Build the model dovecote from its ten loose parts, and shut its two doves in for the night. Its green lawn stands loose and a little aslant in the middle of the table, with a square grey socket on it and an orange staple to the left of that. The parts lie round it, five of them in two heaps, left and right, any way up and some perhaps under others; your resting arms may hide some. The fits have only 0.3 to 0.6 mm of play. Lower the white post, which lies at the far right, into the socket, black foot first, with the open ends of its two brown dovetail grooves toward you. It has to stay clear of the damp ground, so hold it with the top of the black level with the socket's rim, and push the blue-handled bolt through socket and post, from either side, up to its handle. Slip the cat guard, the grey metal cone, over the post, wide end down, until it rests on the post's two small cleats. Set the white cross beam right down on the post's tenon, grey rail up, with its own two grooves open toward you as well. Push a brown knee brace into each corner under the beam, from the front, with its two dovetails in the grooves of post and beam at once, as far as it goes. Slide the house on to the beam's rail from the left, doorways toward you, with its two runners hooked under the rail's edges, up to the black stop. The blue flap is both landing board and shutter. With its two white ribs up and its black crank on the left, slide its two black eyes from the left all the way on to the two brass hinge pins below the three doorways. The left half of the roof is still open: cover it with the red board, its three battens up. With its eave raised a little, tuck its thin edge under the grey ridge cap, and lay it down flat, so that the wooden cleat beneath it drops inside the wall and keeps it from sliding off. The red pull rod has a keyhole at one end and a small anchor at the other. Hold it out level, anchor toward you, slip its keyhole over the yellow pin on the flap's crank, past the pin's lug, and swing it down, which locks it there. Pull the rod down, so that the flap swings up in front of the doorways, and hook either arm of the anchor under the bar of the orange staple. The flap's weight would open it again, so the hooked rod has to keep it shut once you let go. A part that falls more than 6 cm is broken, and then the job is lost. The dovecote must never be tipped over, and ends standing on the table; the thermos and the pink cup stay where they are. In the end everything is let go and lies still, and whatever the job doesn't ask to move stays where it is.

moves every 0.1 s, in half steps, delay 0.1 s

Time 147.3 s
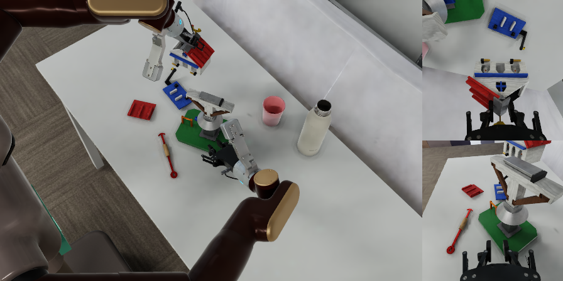C561 R496779404451548573584502555022e488721293 L479742465524588541413500549026e385683438

L497402436505494497490
L494416434502494497490
L492444430501496498490
L491458437504494498490
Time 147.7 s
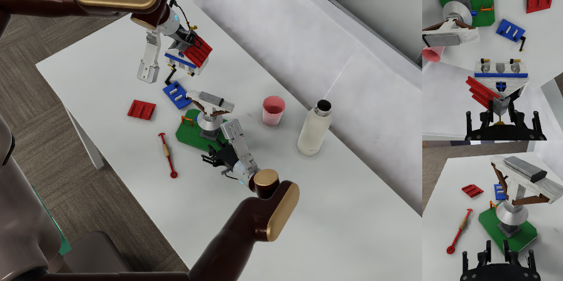C561 R496779404451548573584502555022e488721293 L478727451523588543411501545026e384670433

L492476455
L497488459504498498490
L496500456502494497490e502464471
L498504455e505462468
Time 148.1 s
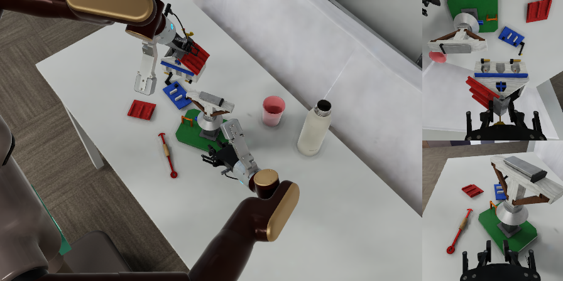C561 R496779404451548573584502555022e488721293 L476727440521588543409502541026e384662429

L501502473
L503506480501498498490
L506508479e510478475
L506508482e508470468
